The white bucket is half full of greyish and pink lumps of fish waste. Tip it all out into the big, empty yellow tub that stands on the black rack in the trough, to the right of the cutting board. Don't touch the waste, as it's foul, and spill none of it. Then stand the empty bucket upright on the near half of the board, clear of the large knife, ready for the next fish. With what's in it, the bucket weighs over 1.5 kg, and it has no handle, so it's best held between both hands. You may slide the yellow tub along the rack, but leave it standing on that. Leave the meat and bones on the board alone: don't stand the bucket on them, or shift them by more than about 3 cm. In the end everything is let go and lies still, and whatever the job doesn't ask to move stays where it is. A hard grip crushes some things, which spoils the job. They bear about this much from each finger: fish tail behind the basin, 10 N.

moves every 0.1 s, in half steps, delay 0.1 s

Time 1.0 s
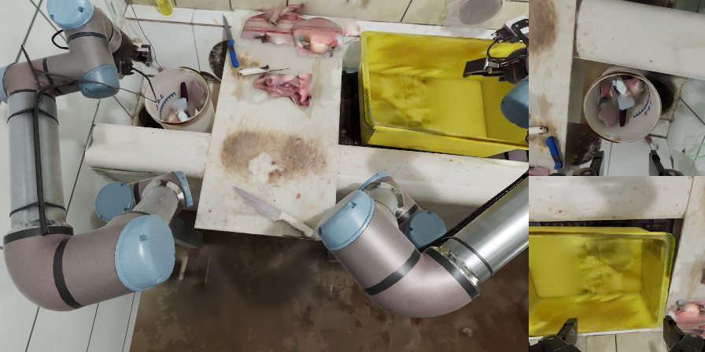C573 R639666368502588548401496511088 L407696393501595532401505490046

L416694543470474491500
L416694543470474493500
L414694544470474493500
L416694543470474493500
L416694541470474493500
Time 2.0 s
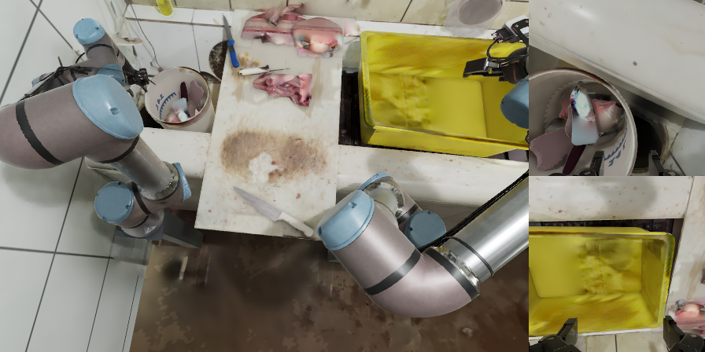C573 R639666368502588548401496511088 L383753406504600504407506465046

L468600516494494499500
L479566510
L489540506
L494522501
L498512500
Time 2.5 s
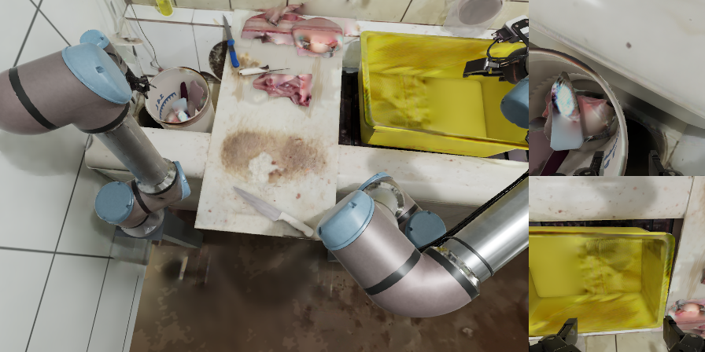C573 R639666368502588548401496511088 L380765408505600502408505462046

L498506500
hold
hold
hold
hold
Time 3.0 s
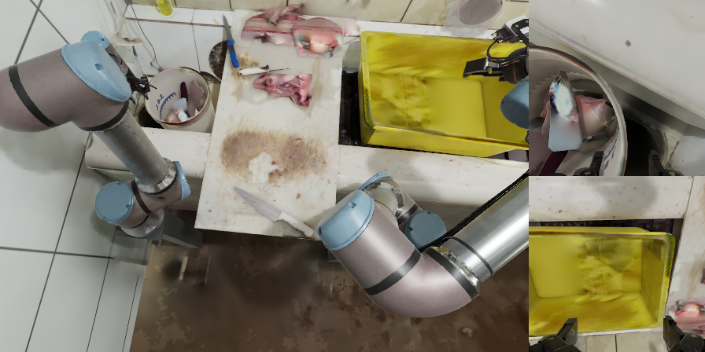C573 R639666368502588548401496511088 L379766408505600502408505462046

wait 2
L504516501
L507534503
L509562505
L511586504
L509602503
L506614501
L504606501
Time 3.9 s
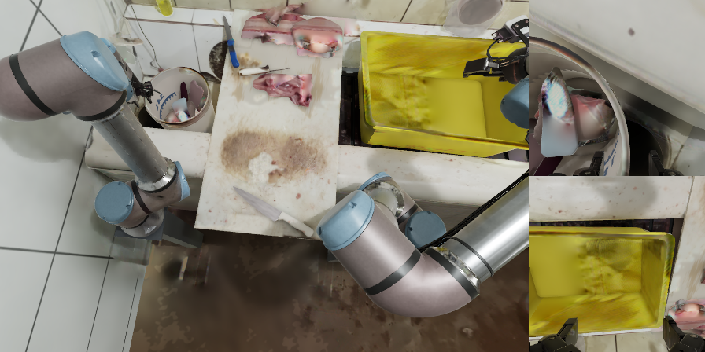C573 R639666368502588548401496511088 L380777409505600502408505462046

L504598499
L504578499
L504564499
L504546499500500500491
L502534500500500500491
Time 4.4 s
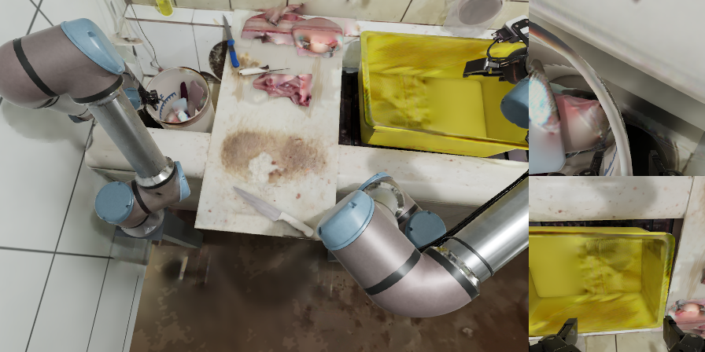C573 R639666368502588548401496511088 L380790409505600502408505462046

L502520500500500500472
L502512500500500500472
L502504500500502500461
L502500500500502500463
L502500500500502500476
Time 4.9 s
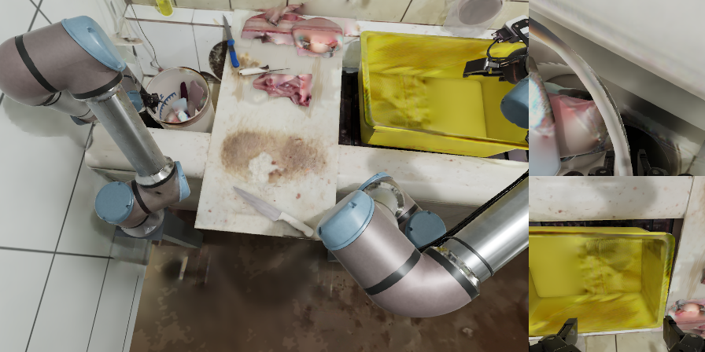C573 R639666368502588548401496511088 L380792409505600502408505462018

L502500500500500500483
L500500500500500500490
L500500500500500500489
L500500500500500500489
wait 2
L502492500
L502484500
L502462500
L500442500
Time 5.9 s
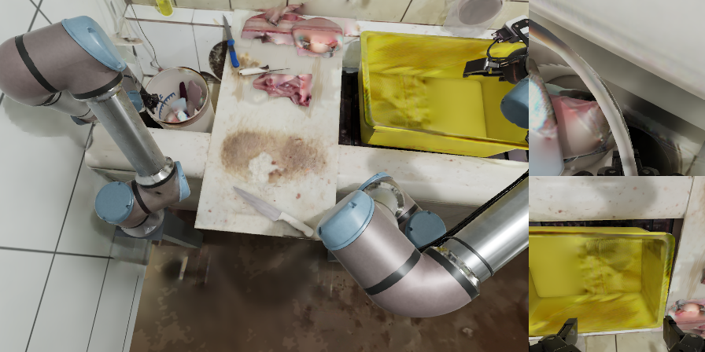C573 R639666368502588548401496511088 L381791408505600502407505463011

L498406502
L498378502
L499340506
L499312506502500500488
L499292506502500500488
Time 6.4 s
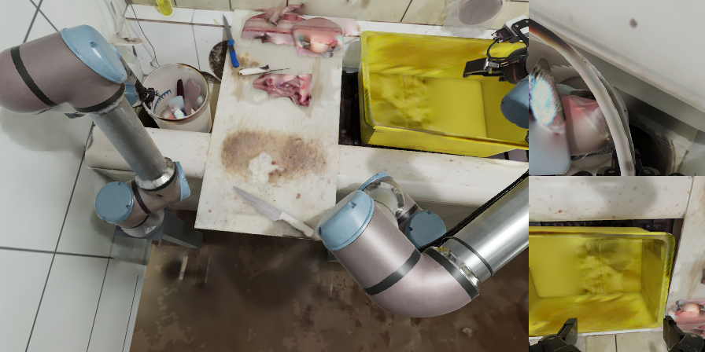C573 R639666368502588548401496511088 L381775408505600501407505462012

L499280504502500500488
L501272504
L500270502
L500268502
L500268502
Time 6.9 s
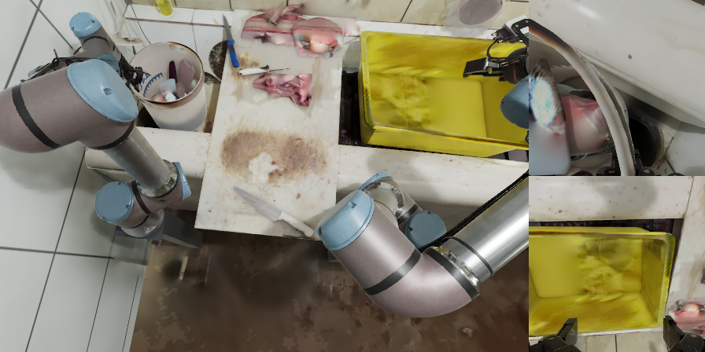C573 R639666368502588548401496511088 L381744408505600501407505463012

L500266502
L500266502
L522272496502502500490
L541280489502506500490
L591322474502518500490
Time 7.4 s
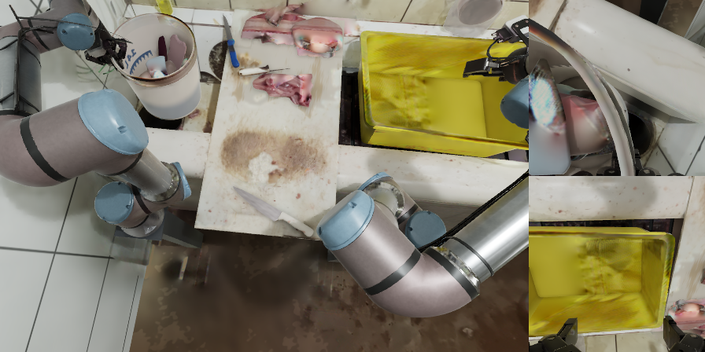C573 R639666368502588548401496511088 L381710408505600501407505463012

L633364462502528500490
R490500502498506500460 L670410451502538498490
R481502505496510503460 L693446445502546498490
R457504512493524505460 L705468441502550498490
R438506517489534508490 L710480438504554497490
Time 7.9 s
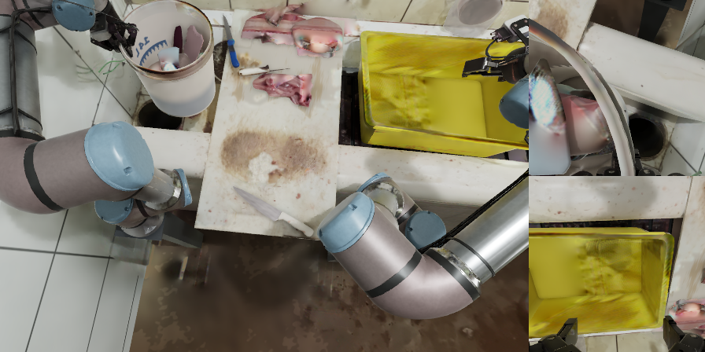C573 R637666368503588547401496513075 L403695402505600500402505480012

R409508524484550511471 L714490435502556498490
R386510531480562514487 L716492435501556496490
R366512534478572516500 L716494435501558496490
R352512538477580518500 L716494435501558496490
R341512541475584519500 L716494435501558496490
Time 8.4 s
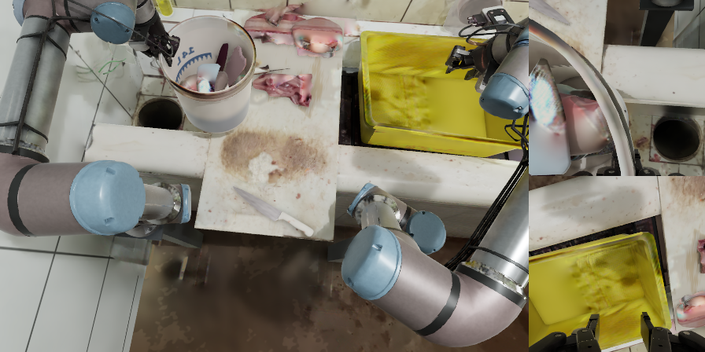C573 R622668372508593536410491542046 L435694393506600498401506509012

R335514542473588519500 L716494437501558496490
R329514543473590519500 L716496437501558496490
R325516541471590519500 L716500437501558496490
R321516542471590519500 L706528439501556496490
R319516542471590519500 L697556443502554498490
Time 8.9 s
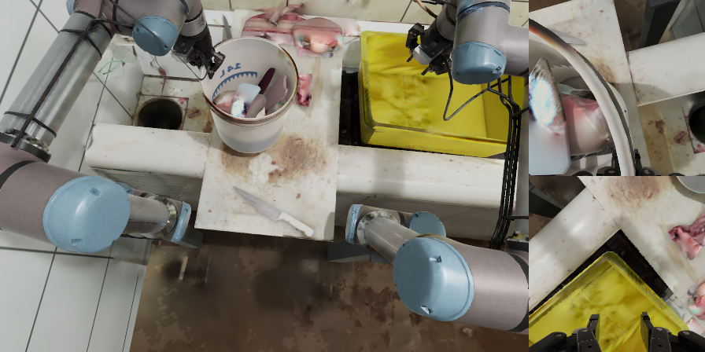C573 R597670379510598518439492579046 L467695384507600496408508538012

R313522544471592519500 L650584455502540498490
R311526546471592519500 L604604469502528498490
R325536541475580517500 L562600481502516498490
R340546539476570514500 L532592488500508498490
R377548528483548509500 L517570495
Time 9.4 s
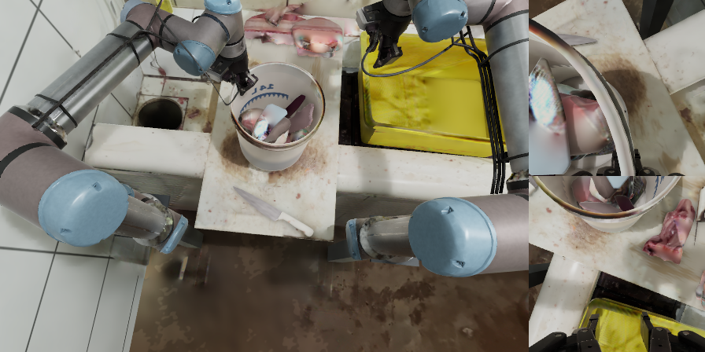C573 R570674386503600500481500598046 L484708379506600495416508553012

R408548520489532506500 L509550496
R441536512492518503500 L508530499
R467524508496510503500 L506516499
R483512505 L504508499
R491506504 L502504500
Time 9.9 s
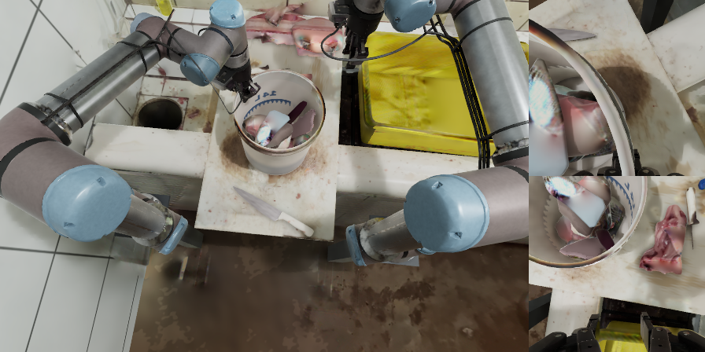C573 R559679388500600495494505600046 L485714378507600495416508554011

R494502501
hold
hold
hold
hold
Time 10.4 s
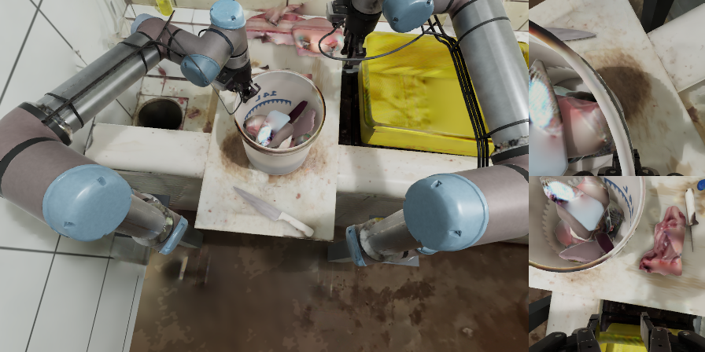C573 R559680388500600495495505600046 L486715378507600495416509554011

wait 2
L500498500500500500538
L500498500500500500538
L500500500500500500538
L500500500500500500538
L498492500500500500529
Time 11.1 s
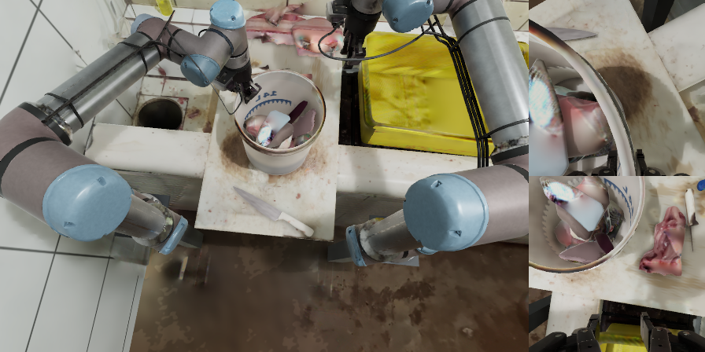C573 R559680388500600495495505600046 L486715378507600495416509554036

L498484500500500500513
L496454503
L494424503
L491380506
L487344508
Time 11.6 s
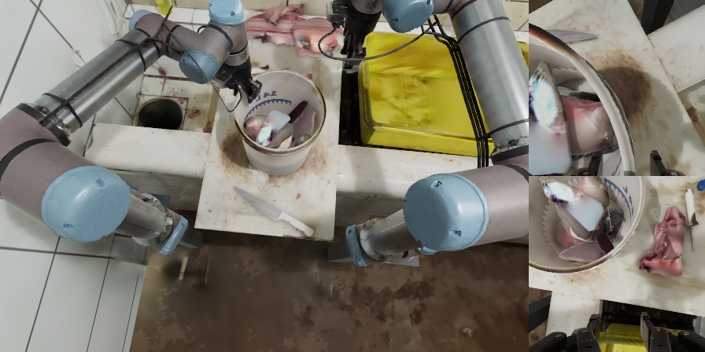C573 R559680388500600495495505600046 L486709378507600495416509554049

R484502503 L457332512
R468504504 L427330513
R432508506 L385352514
R400512510 L353376516
R358516513 L326404515
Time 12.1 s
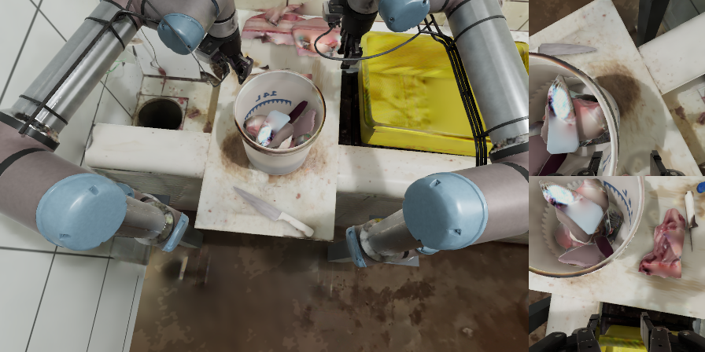C573 R554680389500600495495505600046 L476686380507600495416509554049

R324520517 L310426516
R300522519 L300446515
R286524520 L294460516
R306536516 L291470515
R328548514 L291476513
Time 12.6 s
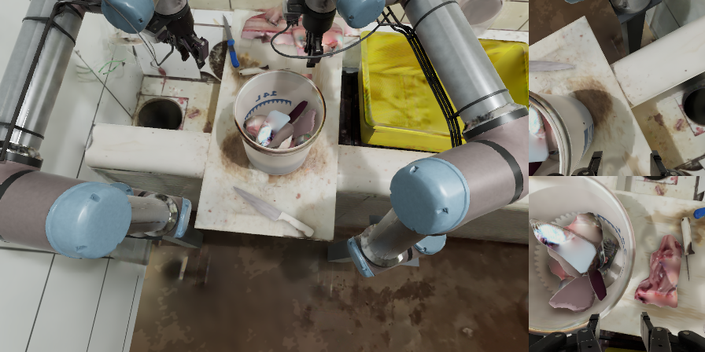C573 R527683392500600495495505600046 L447676384508600495416509554049

R372554509 L315480511
R410556506 L341484508
R444542504 L389490504
R468530502 L429494500
R482518501 L459496499
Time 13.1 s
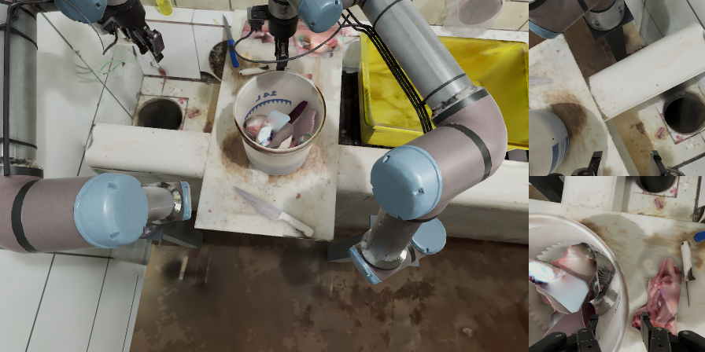C573 R512690393500600495495505600046 L423674385508600495416509554049

R490510500 L480498500
R494508499 L489500498
R496506499 L496500499
R498504498
hold
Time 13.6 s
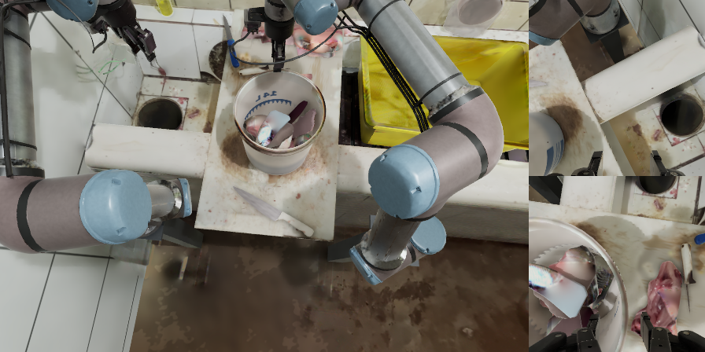C573 R510691393500600495495505600046 L421673385507600495416509554049

hold
hold
hold
hold
hold
hold
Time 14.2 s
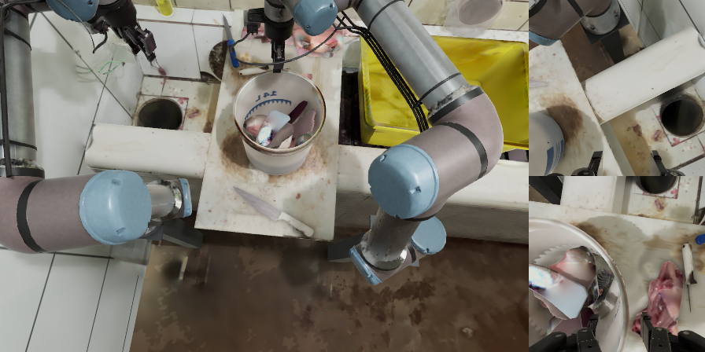C573 R510691393500600495495505600046 L421673385507600495416509554049

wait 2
R500522502
R501546504
R501584504
R501616504
R501622504
R502622502
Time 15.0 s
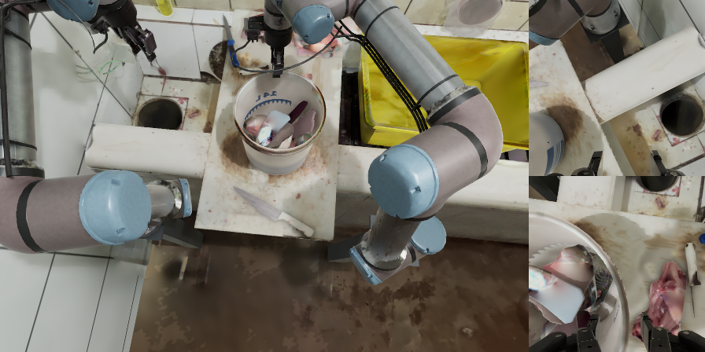C573 R510701393500600495495505600046 L421673385507600495416509554049

R502602502
R502584502
R502562502500500500491
R500546502500500500491
R500530502500500500472
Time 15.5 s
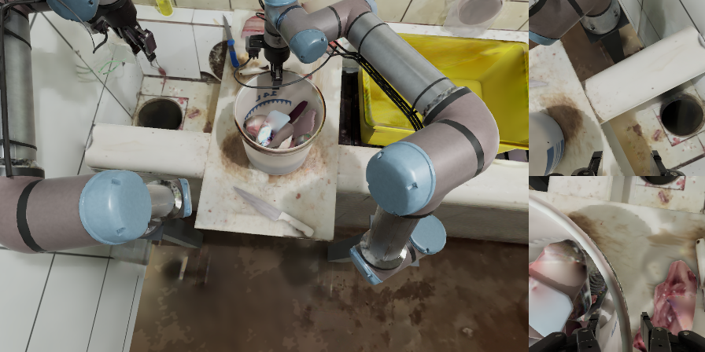C573 R510714393500600495495505600046 L421673385507600495416509554049

R500518500500500500472
R500508500500500500461
R500504500500500500463
R500502500500500500476
R500500502500500500483
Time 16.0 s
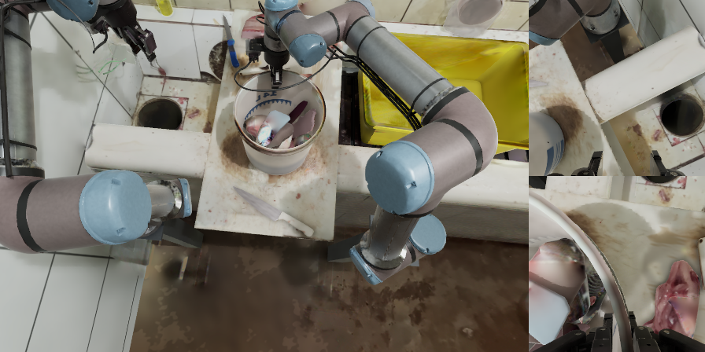C573 R510716393500600495495505600008 L421673385507600495416509554049

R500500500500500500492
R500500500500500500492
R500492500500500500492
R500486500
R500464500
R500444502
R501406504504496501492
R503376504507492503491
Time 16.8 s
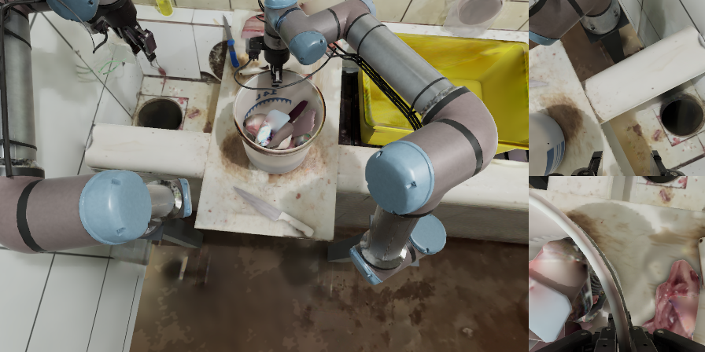C573 R510713393500600494495506600010 L421673385507600495416509554049

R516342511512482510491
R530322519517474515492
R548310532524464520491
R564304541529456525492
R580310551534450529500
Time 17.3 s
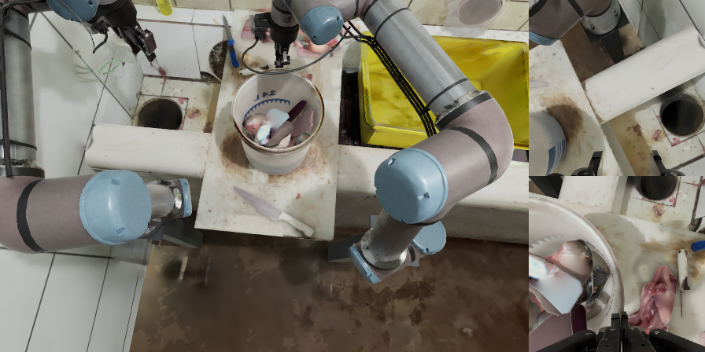C573 R514689396494600502482497598000 L421673385507600495416509554049

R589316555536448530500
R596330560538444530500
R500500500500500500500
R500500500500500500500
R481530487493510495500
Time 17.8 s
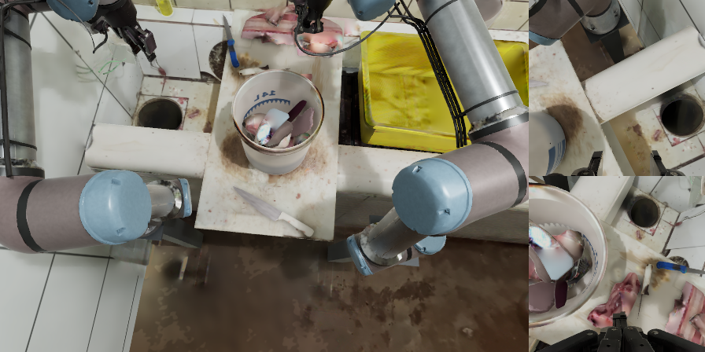C573 R524669403481597512464482592000 L421673385507600495416509554049

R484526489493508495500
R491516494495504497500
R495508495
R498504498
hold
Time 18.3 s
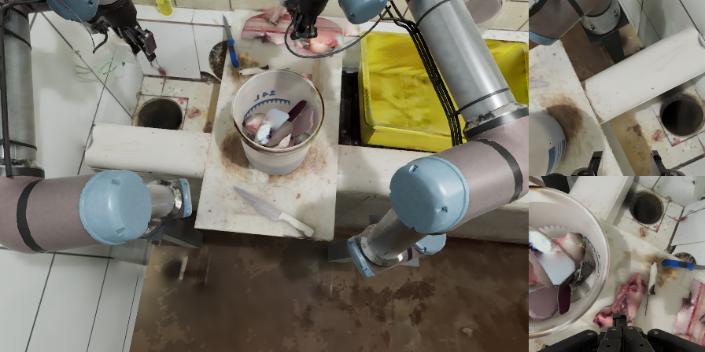C573 R522673401483598510467485593000 L421673385507600495416509554049

hold
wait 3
R493506495498506498540
R488512492495510495540
R472528481490520490540
R461542472483528485540
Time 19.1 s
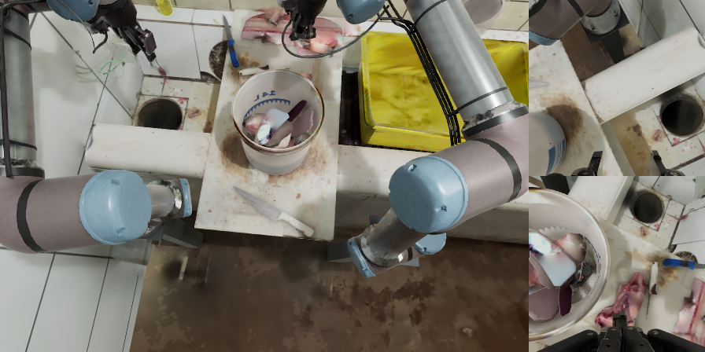C573 R521673401485598509470487594013 L421673385507600495416509554049

R442560462476540478532
R428576452470548471517
R431588453473544472505
R438596458475538476505
R456586469483526485500
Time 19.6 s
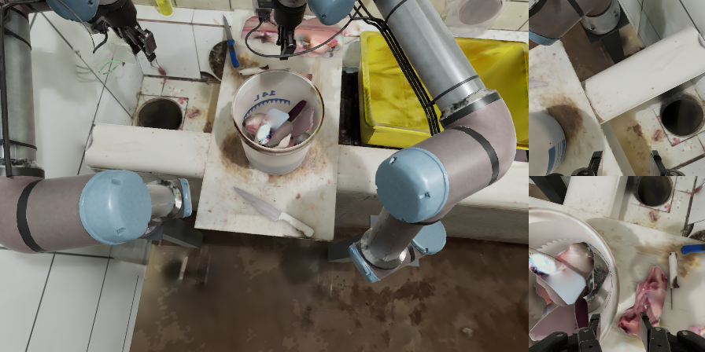C573 R512684395498600498489502599046 L421673385507600495416509554049

R470574479490518490500
R484552489495510495500
R491536494497506496500
R495520497
R498512498
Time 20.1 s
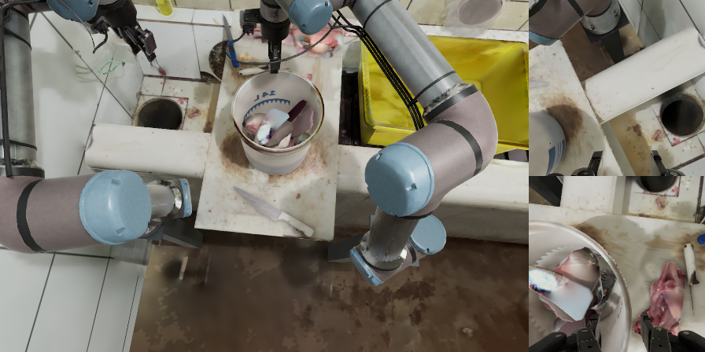C573 R508692392501600493497507600046 L421673385507600495416509554049

R500506498
R500504500
hold
hold
hold
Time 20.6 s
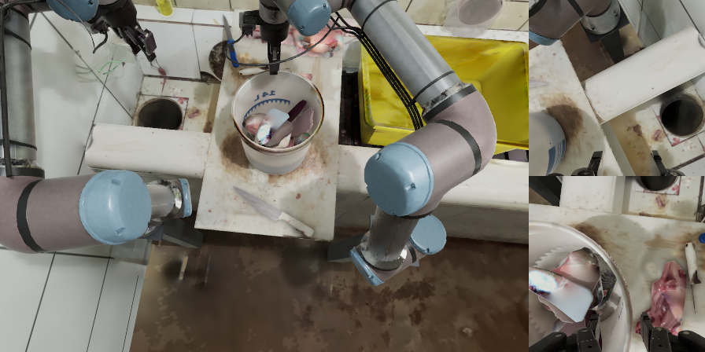C573 R508693392502600493497507600046 L421673385507600495416509554049

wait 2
R503522506500496502500
R506542511503496504500
R508578513503494504500
R508606513503494504500
R508610509
R505608505
R502592502
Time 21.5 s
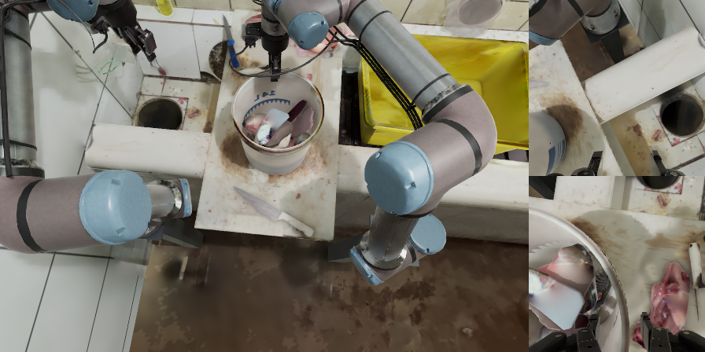C573 R509706394500600494494506600046 L421673385507600495416509554049

R502576502
R502556500500500500491
R502540500500500500491
R502524500500500500472
R500514500500500500472
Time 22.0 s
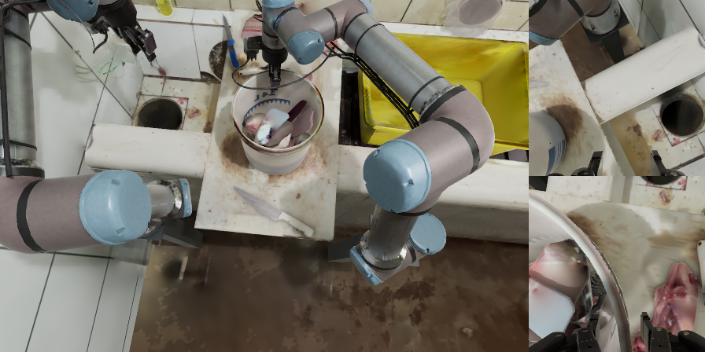C573 R509716394500600495494506600039 L421673385507600495416509554049

R500506502500500500461
R500502502500500500463
R500500502500500500476
R500498502500500500483
R500498502500500500492
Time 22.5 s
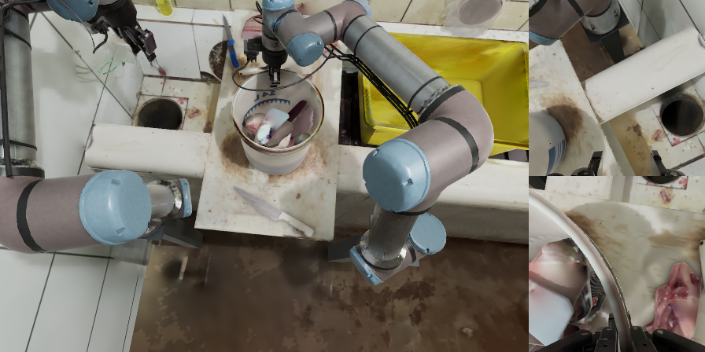C573 R509717394500600494494506600009 L421673385507600495416509554049

R500498502500500500492
R500490500500500500492
R500482500
R500462500
R500442502
R502408502503498504492
R503378504505494505491
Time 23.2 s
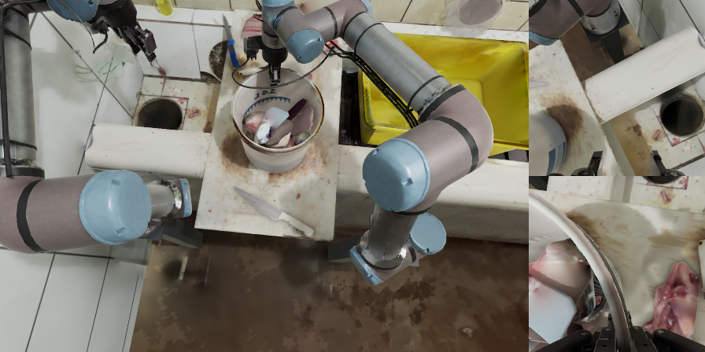C573 R509713394501600494494506600010 L421673385507600495416509554049

R516344511512484512491
R530320519519474515491
R550306530524464522491
R566300539531456525491
R580306549534450529491
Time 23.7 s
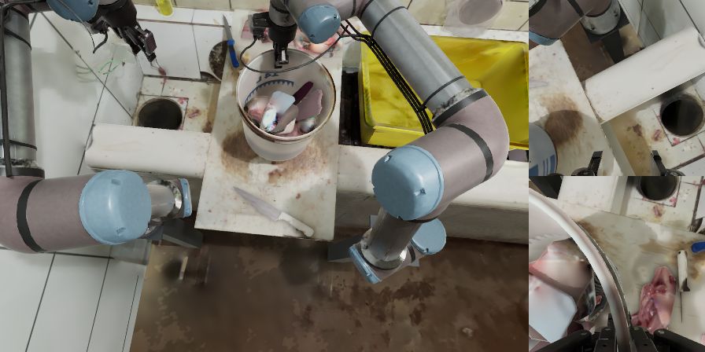C573 R513689397494600501482498598010 L421673385507600495416509554049

R591314553536448530491
R598328558538444532491
R600340561539444534491
R603356563540444533491
R605368565540442533491
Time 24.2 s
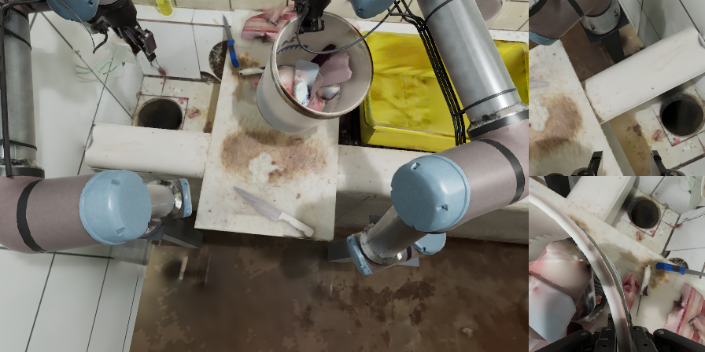C573 R527665406475596514458476588009 L421673385507600495416509554049

R607386564540442533491
R609400566540442533491
R609420566540442533491
R611438564540444533491
R611458564540444533491
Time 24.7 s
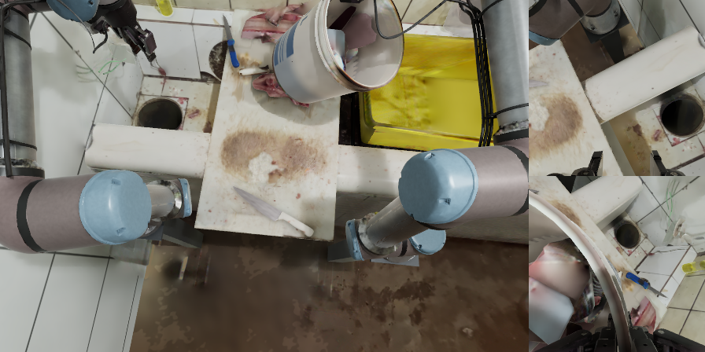C573 R544650416454586521441452565009 L421673385507600495416509554049

R611472564540444533492
R611480566540444533492
R612486567540444533492
R605490563536448532492
R598488560536452530492
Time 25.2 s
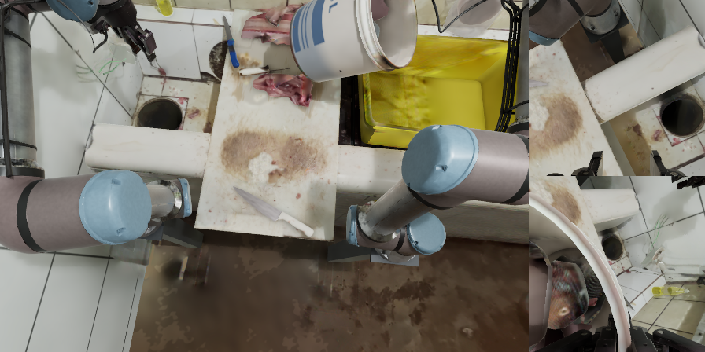C573 R560648426434572520436432535009 L421673385507600495416509554049

R579488547529460525492
R564490537524470520492
R541490525517480513492
R525492516510488508492
R512492508507494505492
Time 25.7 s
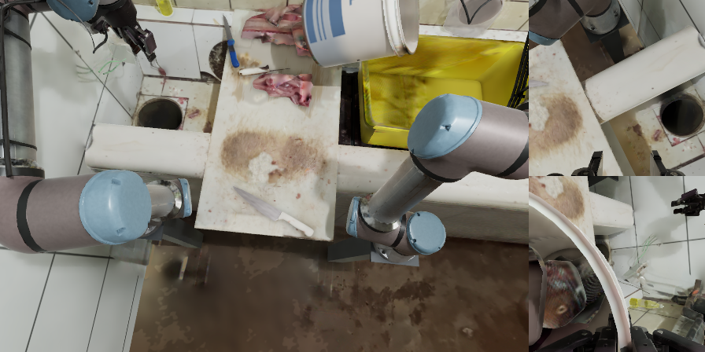C573 R571647432424563516439422515009 L421673385507600495416509554049

R505492503
R500492502
R498492500
R498494500
R498494500
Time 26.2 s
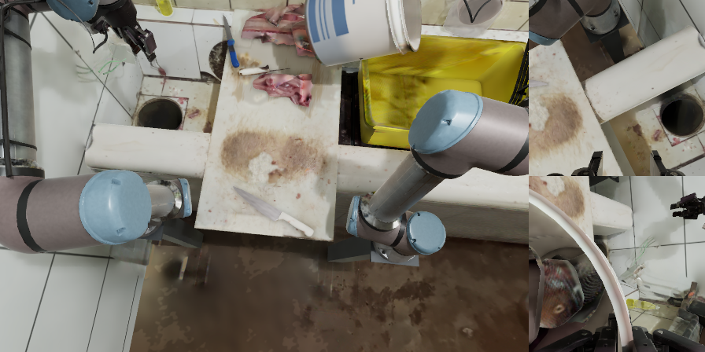C573 R571647433423561516440421513009 L421673385507600495416509554049

hold
hold
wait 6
R516504497501500508492
R531504492503500516492
R565510486505500530492
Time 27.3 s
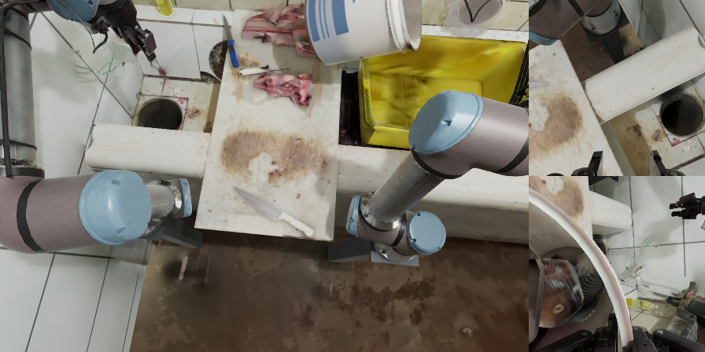C573 R572646433422560516441420512009 L421673385507600495416509554049

R592516482508500543492
R622524476509500553492
R644530474511500563492
R660532474512502567492
R668532472512502569492
